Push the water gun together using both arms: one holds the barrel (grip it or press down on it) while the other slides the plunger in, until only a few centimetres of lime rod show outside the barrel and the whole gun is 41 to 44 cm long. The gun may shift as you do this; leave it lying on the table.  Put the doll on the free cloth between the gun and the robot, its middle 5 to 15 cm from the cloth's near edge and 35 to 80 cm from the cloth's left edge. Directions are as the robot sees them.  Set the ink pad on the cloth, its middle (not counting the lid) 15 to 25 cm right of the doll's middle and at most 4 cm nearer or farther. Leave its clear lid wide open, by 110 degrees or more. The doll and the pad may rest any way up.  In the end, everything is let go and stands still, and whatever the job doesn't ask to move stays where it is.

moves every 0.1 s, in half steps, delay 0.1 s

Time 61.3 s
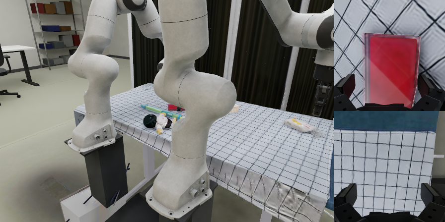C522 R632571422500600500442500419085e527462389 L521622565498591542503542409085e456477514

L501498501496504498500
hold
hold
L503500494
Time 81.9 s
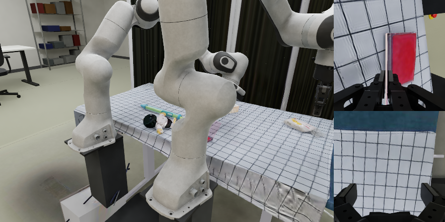C522 R632571422500600500442500419085e527462389 L555608484456584468432446451004e481490504

L499500499499500501540
L499500499499500501540
L499500499499500501540
L499500499499500501540
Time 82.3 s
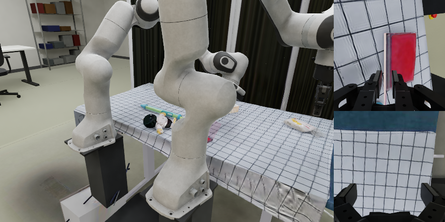C522 R632571422500600500442500419085e527462389 L555608484456584468432446451022e481490504

L499500499499500501527
L499498499499500501515
hold
hold
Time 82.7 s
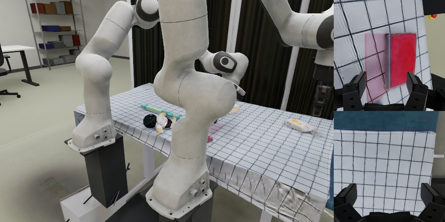C522 R632571422500600500442500419085e527462389 L555608484456584468432445451055e482490504

hold
hold
hold
hold
hold
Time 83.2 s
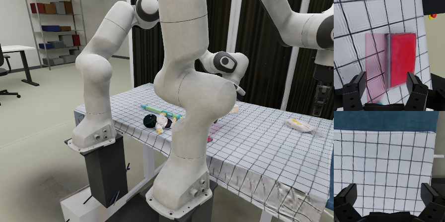C522 R632571422500600500442500419085e527462389 L555608484456584468432445451055e482490504

hold
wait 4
L515462516
L530424530501500499500
L523408541511500485500
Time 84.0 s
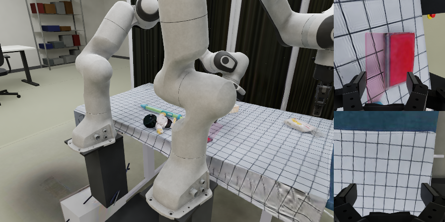C522 R632571422500600500442500419085e527462389 L555606485455583468433444451055e481490504

L509408543520500471500
L481414541527500462500
L455420540533502456500
L434426540538504455500
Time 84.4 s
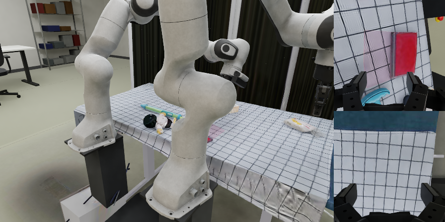C522 R632571422500600500442500419085e527462389 L561594490465590472428455447055e475483501

L421430544539504454500
L417436548541504453500
L414442551541504453500
L404450554530502465500
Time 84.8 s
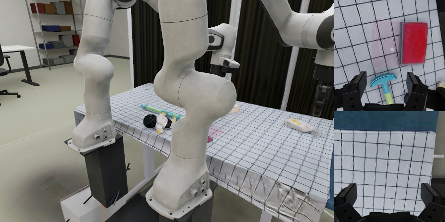C522 R632571422500600500442500419085e527462389 L556585496486598488421481441055e458470491

L398454557521502476500
L401460557512502484500
L406468560506500486500
L408476559503500489500
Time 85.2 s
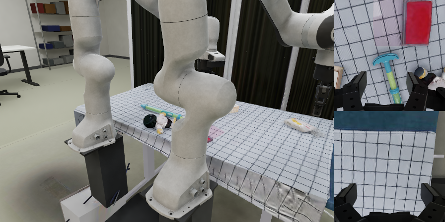C522 R632571422500600500442500419085e527462389 L544579503495600499419495441055e443463480

L405480559502500490500
L427486539502500490500
L426484537501500489500
L423484537501500489500
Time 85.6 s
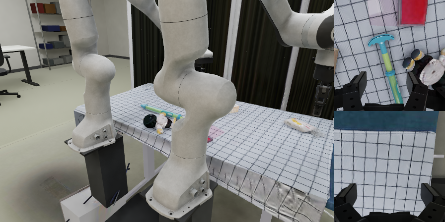C522 R632571422500600500442500419085e527462389 L533577512495600499419496441055e435462475

L414482545501500489500
L429484537502500490500
L424482539502500490500
L420482537500500492500
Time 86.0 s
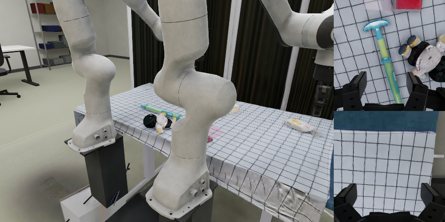C522 R632571422500600500442500419085e527462389 L524576518496600500419496441055e429461472

L411482542500500492500
L428484530500500492500
L422482530499500493500
L419482530499502493500
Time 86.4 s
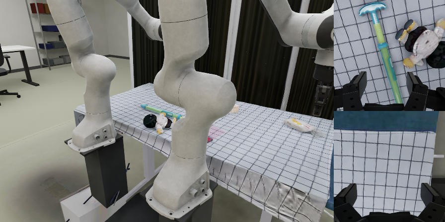C522 R632571422500600500442500419085e527462389 L515574525497600500420497441055e424461469

L409482536499502493500
L428484527500502492500
L422484530500500492500
L419484533502502493500
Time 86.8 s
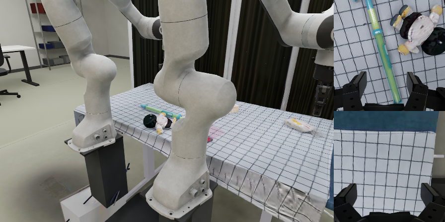C522 R632571422500600500442500419085e527462389 L505573531497600499420497441055e420462466

L409482539500502494500
L425486530503502494500
L420486531503502494500
L418486534504504496500
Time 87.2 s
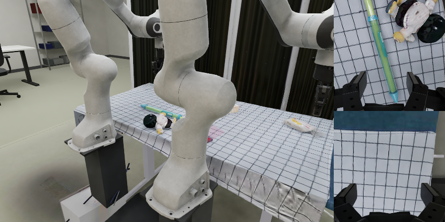C522 R632571422500600500442500419085e527462389 L496571537498600498420497440055e416463463

L412486536504504496500
L423488529504504496500
L431488525504504496500
L438490518503504497500
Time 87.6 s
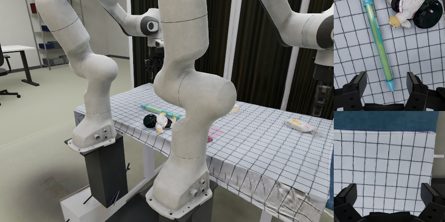C522 R632571422500600500442500419085e527462389 L487570544499600498420498440055e414463461

L444492515503504497500
L450492513503504497500
L454492509504504496500
L461494505504504496500
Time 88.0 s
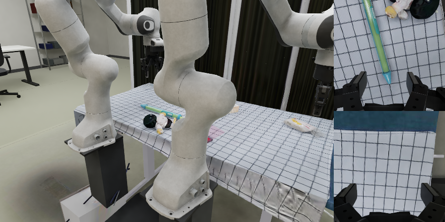C522 R632571422500600500442500419085e527462389 L481569547498600498420497440055e413463461

L464494502504504496500
L465494500504506496500
L465494500503506497500
L465494500503504497500
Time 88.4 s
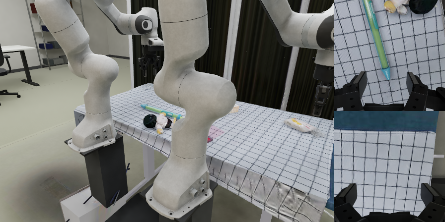C522 R632571422500600500442500419085e527462389 L479569549498600498420498440055e413464460

L469496498503504497500
L475496496504504496500
L479496492504504496500
L482496492504504496500
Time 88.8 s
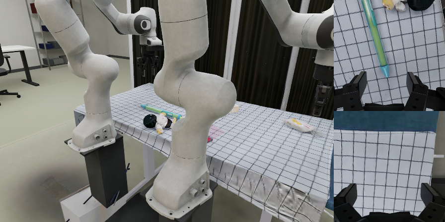C522 R632571422500600500442500419085e527462389 L477569550498600498420497440055e412464460

L482496492504504496500
L482496492504504496500
L483496491504504496500
L490496492503504497500
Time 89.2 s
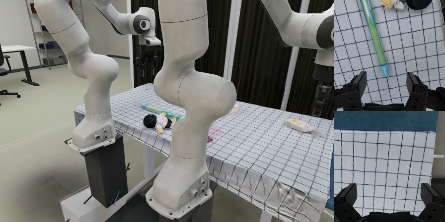C522 R632571422500600500442500419085e527462389 L475568550498600498420498440055e412464459

L497496494
hold
L507502502
L508504503
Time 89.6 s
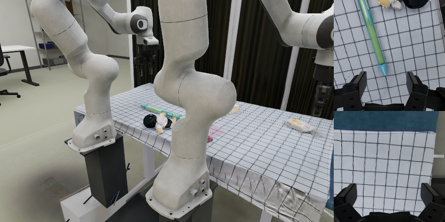C522 R632571422500600500442500419085e527462389 L473568549500600500419500441055e409465456

L508504503
L507504505
L505504506
L503504506
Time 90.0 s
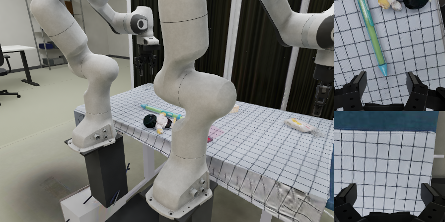C522 R632571422500600500442500419085e527462389 L474567548500600500419500442055e409465456

L503504506
L503504506
L504504504
L504502504
L503500503
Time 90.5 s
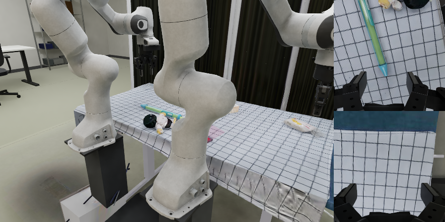C522 R632571422500600500442500419085e527462389 L474568549500600500419500442055e409465456

L503498503
L503496503
L501496501
hold
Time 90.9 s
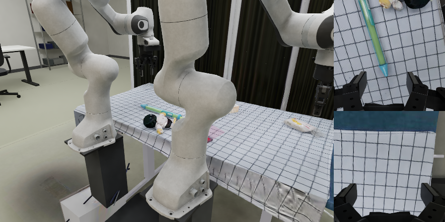C522 R632571422500600500442500419085e527462389 L474568549500600500419499442055e410465457

hold
hold
hold
hold
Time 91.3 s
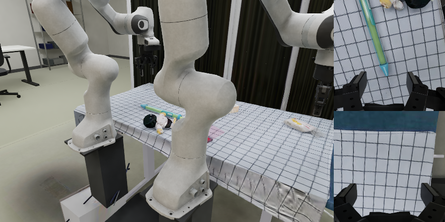C522 R632571422500600500442500419085e527462389 L475568550500600500419500442055e410465457

hold
hold
hold
hold
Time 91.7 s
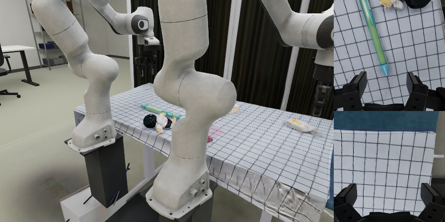C522 R632571422500600500442500419085e527462389 L475568550500600500419500441055e410465457

hold
hold
hold
hold
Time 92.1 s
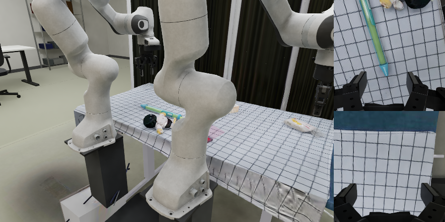C522 R632571422500600500442500419085e527462389 L474568549500600500419499441055e410465457

done
